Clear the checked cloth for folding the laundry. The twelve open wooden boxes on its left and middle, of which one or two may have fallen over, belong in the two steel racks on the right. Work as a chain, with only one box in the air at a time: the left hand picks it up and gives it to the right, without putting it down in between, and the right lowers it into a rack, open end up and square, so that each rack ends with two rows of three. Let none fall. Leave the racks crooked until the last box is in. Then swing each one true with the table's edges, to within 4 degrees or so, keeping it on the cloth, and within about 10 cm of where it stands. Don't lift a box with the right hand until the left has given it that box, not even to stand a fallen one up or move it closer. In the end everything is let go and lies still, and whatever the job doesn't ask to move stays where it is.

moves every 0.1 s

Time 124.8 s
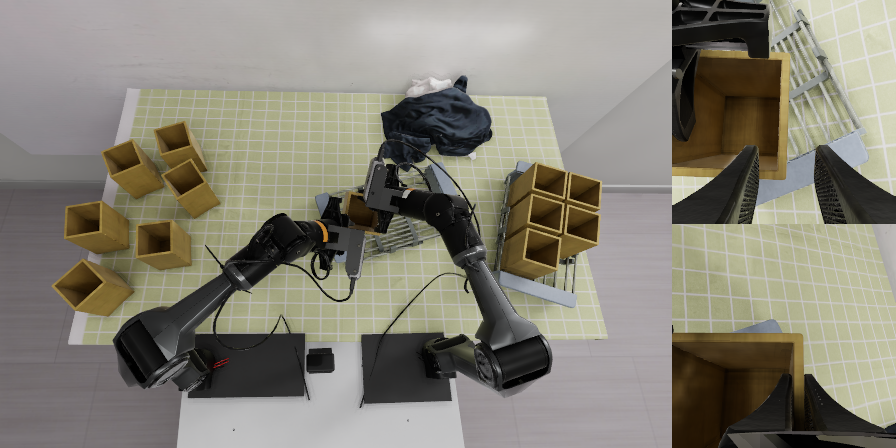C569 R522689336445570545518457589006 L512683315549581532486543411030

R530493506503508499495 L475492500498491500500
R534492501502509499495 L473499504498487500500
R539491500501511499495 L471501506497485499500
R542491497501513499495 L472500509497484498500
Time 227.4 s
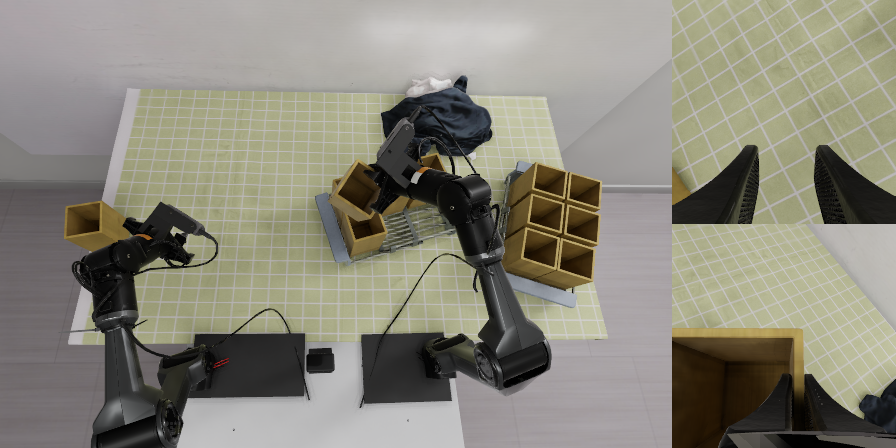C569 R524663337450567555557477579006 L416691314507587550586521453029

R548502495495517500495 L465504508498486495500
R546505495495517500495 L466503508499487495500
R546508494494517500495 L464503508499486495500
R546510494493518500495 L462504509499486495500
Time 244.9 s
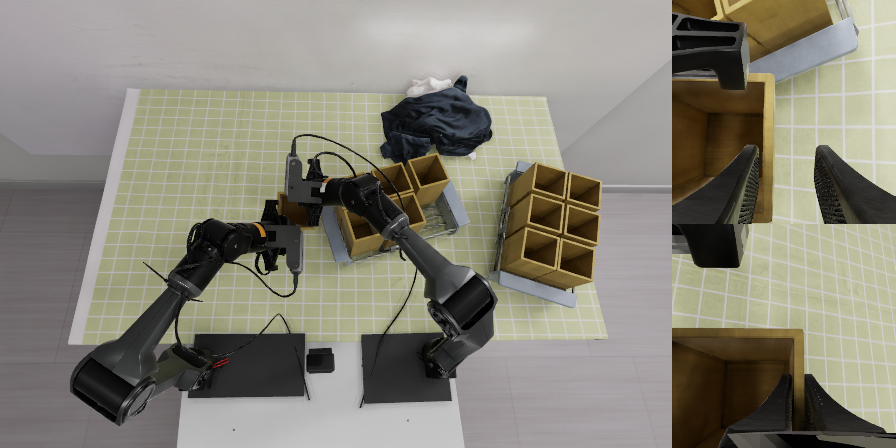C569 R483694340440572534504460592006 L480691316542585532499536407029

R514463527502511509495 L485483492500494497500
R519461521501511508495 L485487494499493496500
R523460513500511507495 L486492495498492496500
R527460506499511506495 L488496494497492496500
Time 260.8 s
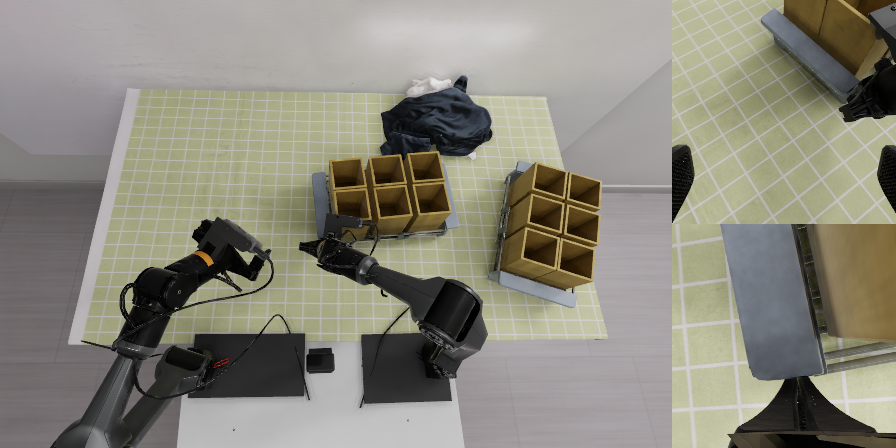C569 R500736319494594535599511487000 L458685308541572556581499441099

R494496515500506501500
R494496515500505501500
R495496515501505501500
R495496514501505501500
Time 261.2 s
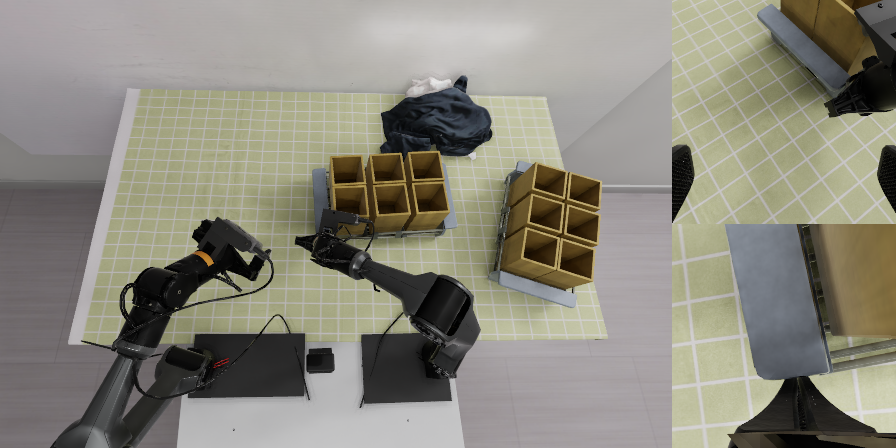C569 R498736321496594535598510483000 L458685308541572556581499441099

R497496511501504501500
R497496511501504502500
R496496512501504502500
R495495514501505502500
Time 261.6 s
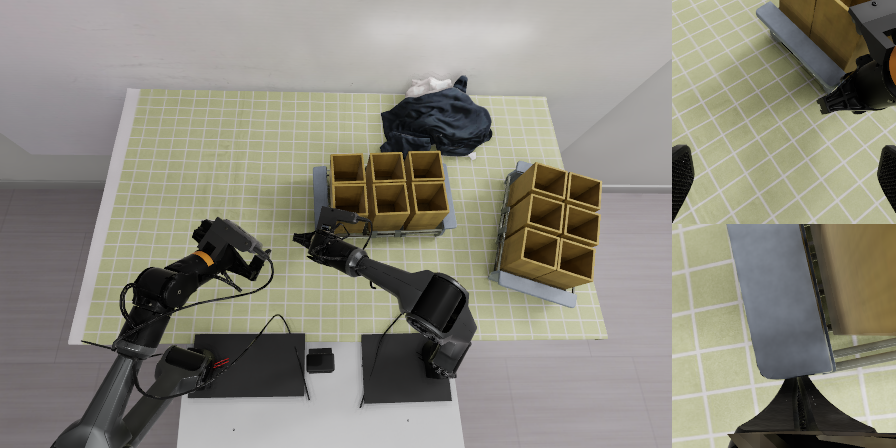C569 R497736323497594535598510481000 L458685308541572556581499441099

R497496512501504501500
R499496509
R500496507
R500496506
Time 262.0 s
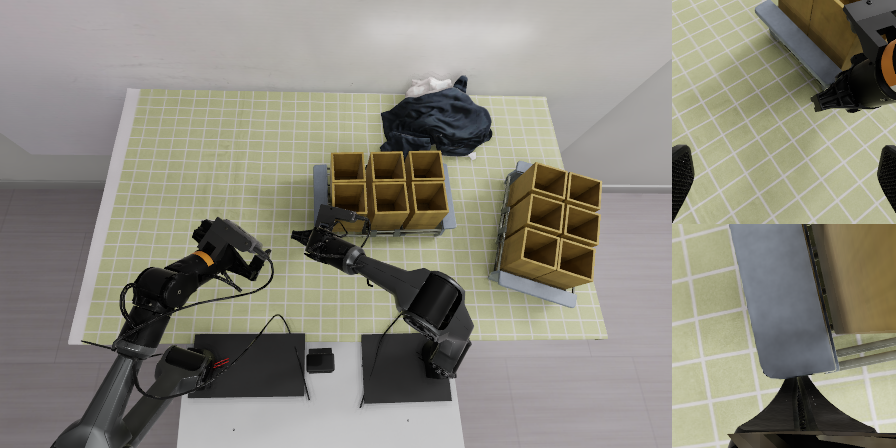C569 R496736324498594535597510479000 L458685308541572556581499441099

R500496506
R500496505
R501496504
R501497503
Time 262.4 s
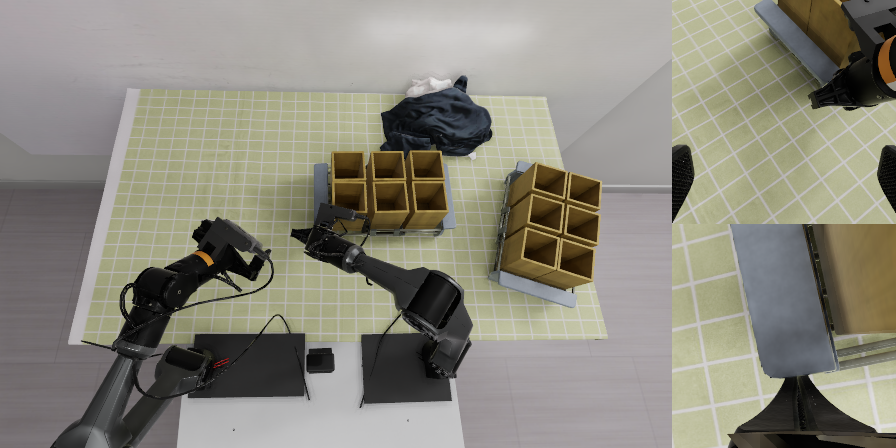C569 R496736325498593535597511478000 L458685308541572556581499441099

R501497502
R501498501
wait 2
R500495492
R500492484
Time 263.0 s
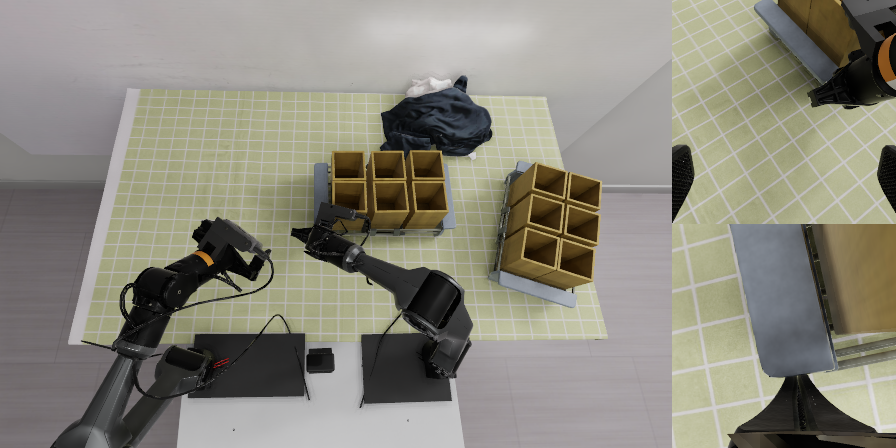C569 R496735326497593536597512477000 L458685308541572556581499441099

R503476482
R507462482499500499500
R521467482497501497500
R530475482495502497500
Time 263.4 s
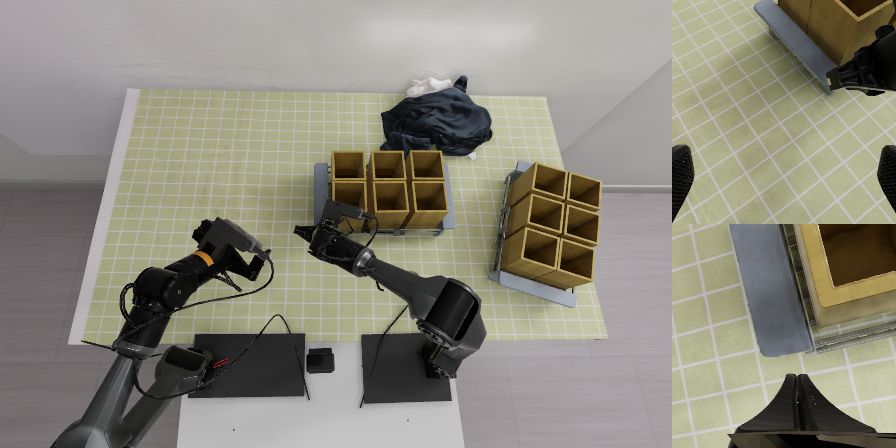C569 R499723323497593537596513475000 L458685308541572556581499441099

R536483482495503497500
R530493485495502496500
R532499485494503496500
R536502485494504496500
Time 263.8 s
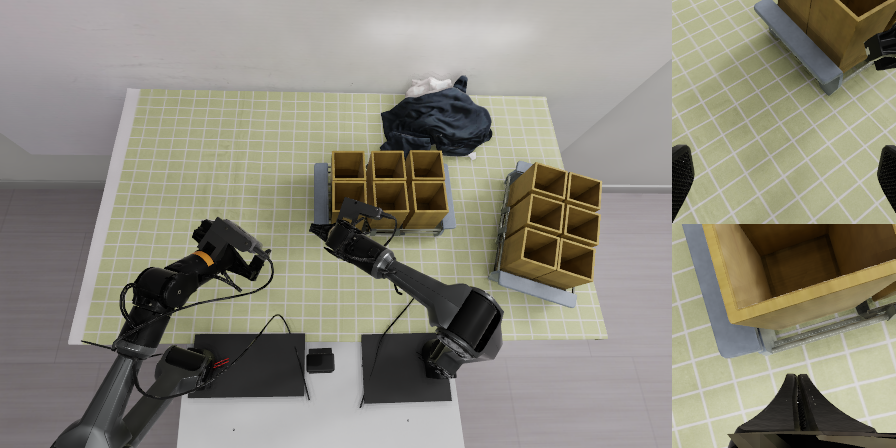C569 R510718321501594535595510469000 L458685308541572556581499441099

R543503485494505495500
R533503486495503496500
R533504486494503496500
R536505486494504496500
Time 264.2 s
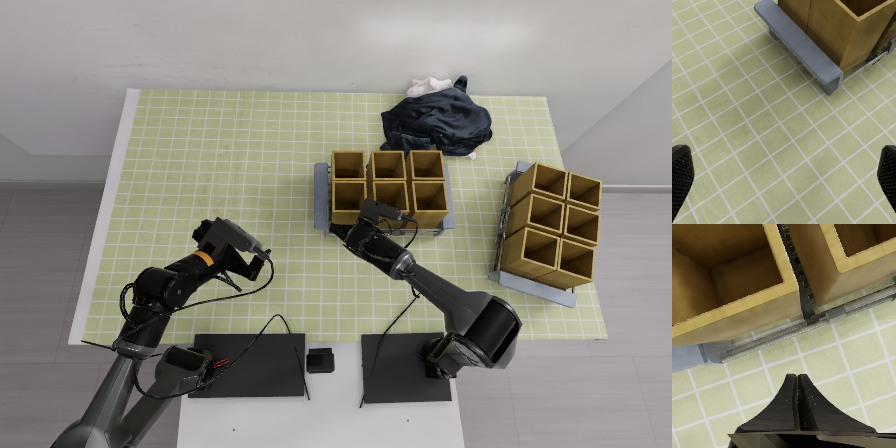C569 R522718320506595531593506463000 L458685308541572556581499441099

R542506485494505495500
R533505486494503496500
R533506486494503496500
R536506486494504496500
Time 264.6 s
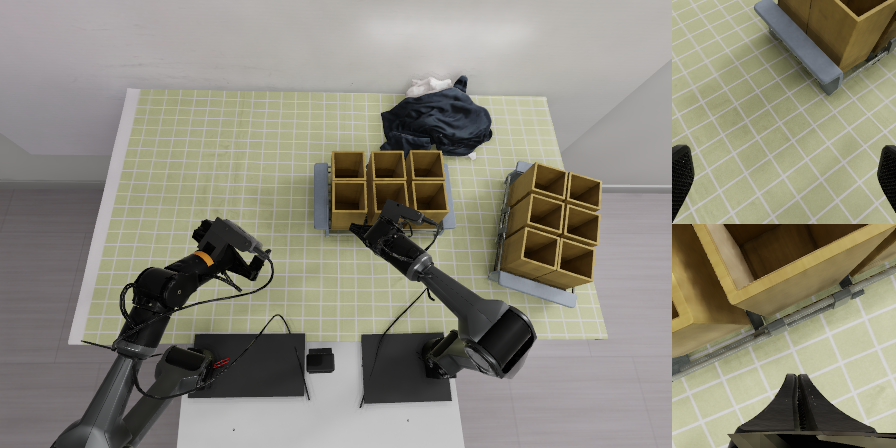C569 R534718318512595528590501457000 L458685308541572556581499441099

R541507485494505496500
R532507486495504496500
R531508485495503496500
R535508485494504496500
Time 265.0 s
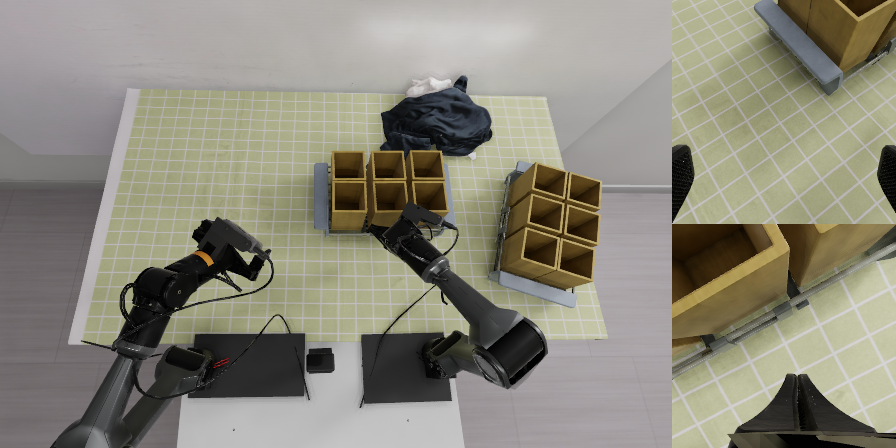C569 R544718317516596524587498451000 L458685308541572556581499441099

R541508485494505496500
R532507486495503497500
R531508485495503497500
R535508485494504496500
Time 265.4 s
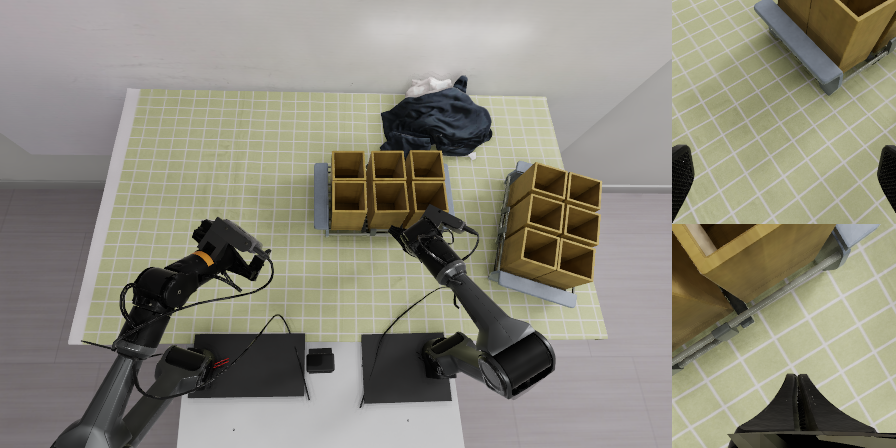C569 R558719315521596520583493445000 L458685308541572556581499441099

R540508484494505496500
R530507486495503496500
R531506485495503496500
R535506484495504496500
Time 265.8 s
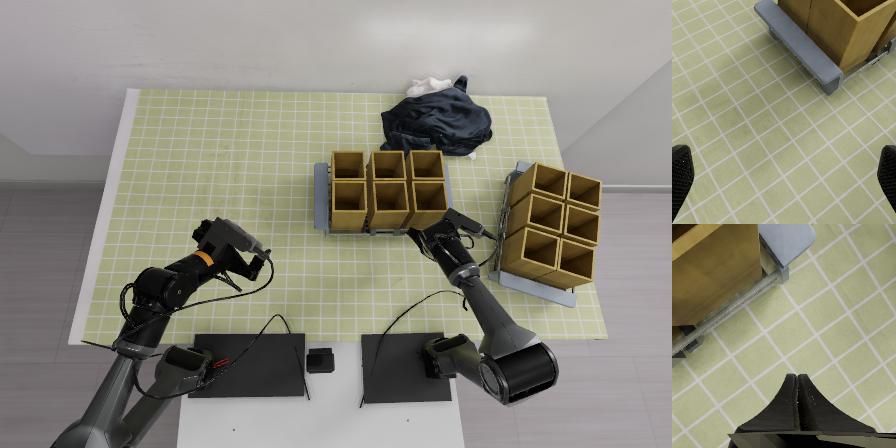C569 R570720312526595515579488439000 L458685308541572556581499441099

R540506482494505495500
R530506485495503496500
R530506485495503496500
R534506483494504496500
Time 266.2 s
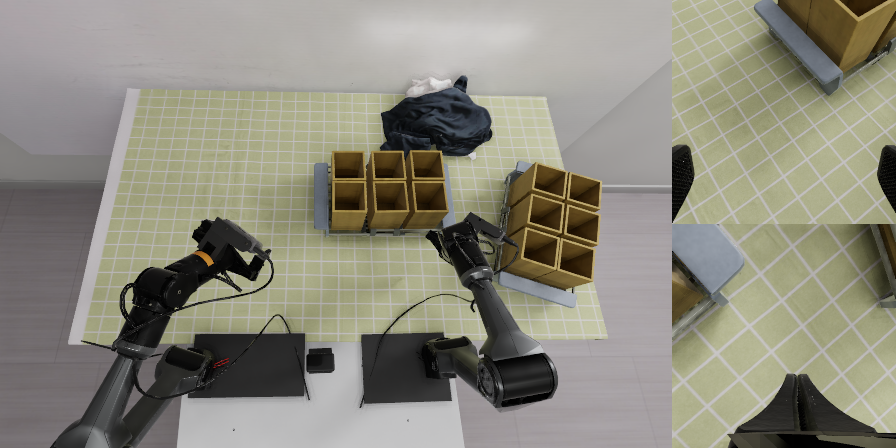C569 R582720309531595510573483434000 L458685308541572556581499441099

R539506482494505496500
R529505486495503497500
R528506486496503497500
R529507486496503497500
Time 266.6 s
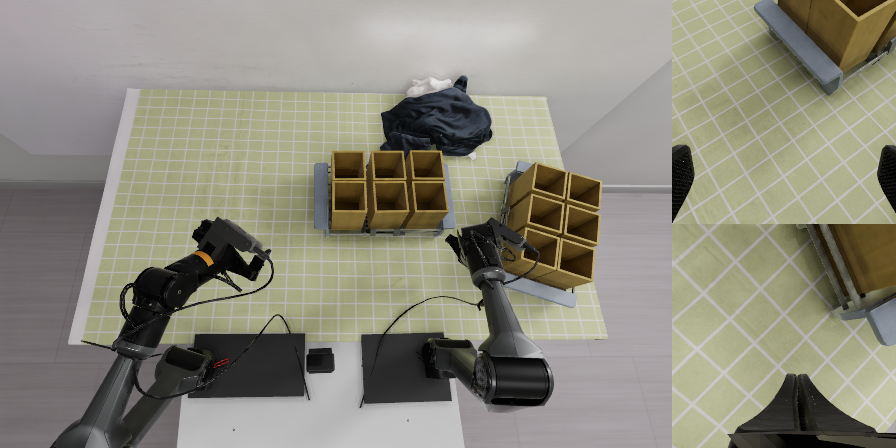C569 R594721305535594503567477429000 L458685308541572556581499441099

R529507486496503497500
R525506488496502497500
R517507491496500498500
R512510493496499499500
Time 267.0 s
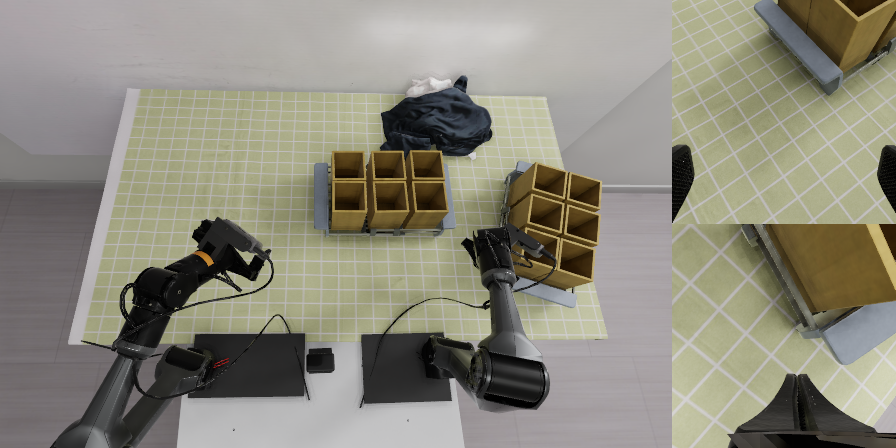C569 R603721302538592500562474426000 L458685308541572556581499441099

R508514494496499500500
R506515494497499500500
R505514495497499500500
R504513496497499500500
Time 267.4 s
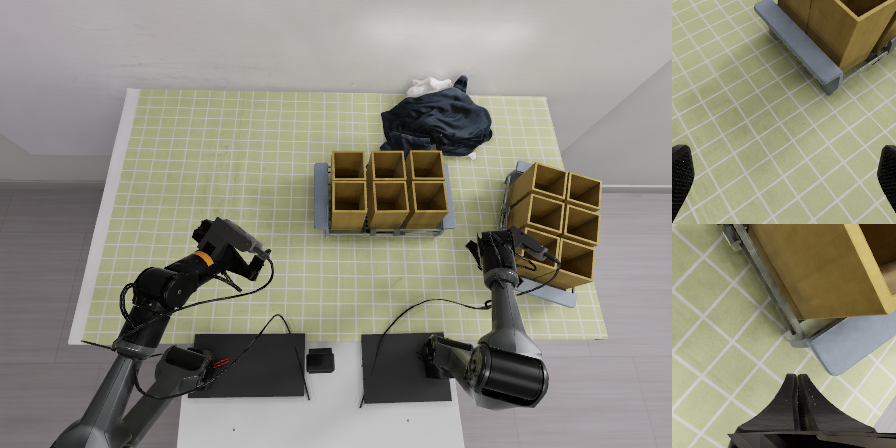C569 R606723301539592498561473426000 L458685308541572556581499441099

R504513496497499501500
R503513496497499501500
R502513496497499501500
R500511496497498501500
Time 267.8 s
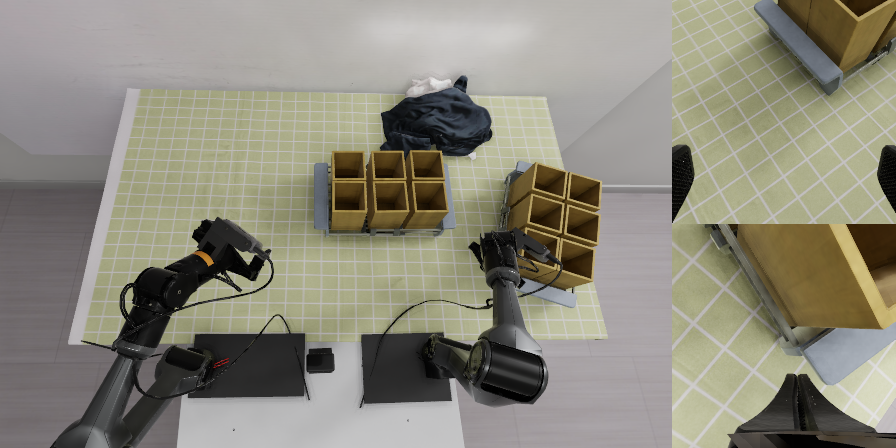C569 R609725300539592498560472425000 L458685308541572556581499441099

R498509497497498501500
R497508497497498501500
R496508497497498501500
R496508497497498501500
R496508498497498501500
